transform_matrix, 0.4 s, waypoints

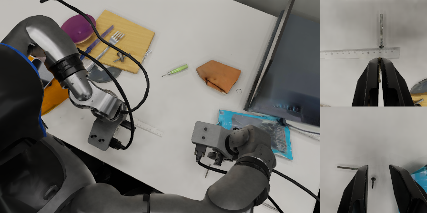R 260 -217 51, -13 31 -94, 94 35 -1, 24. L 189 17 47, 13 5 -99, -17 98 3, 3. Camera 68 -202 756, 28 21 -94, 60 -80 0
right matrix: -0.322 0.938 -0.126 0.260 0.886 0.346 0.309 -0.217 0.334 -0.012 -0.942 0.051; gripper: 0.024
left matrix: -0.976 -0.174 0.129 0.189 -0.169 0.984 0.050 0.017 -0.136 0.027 -0.990 0.047; gripper: 0.003

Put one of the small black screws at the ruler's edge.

right matrix: -0.196 0.977 -0.088 0.264 0.917 0.215 0.337 -0.235 0.348 -0.015 -0.937 0.045; gripper: 0.026
left matrix: -0.975 -0.180 0.133 0.176 -0.175 0.984 0.045 0.011 -0.139 0.021 -0.990 0.041; gripper: 0.000
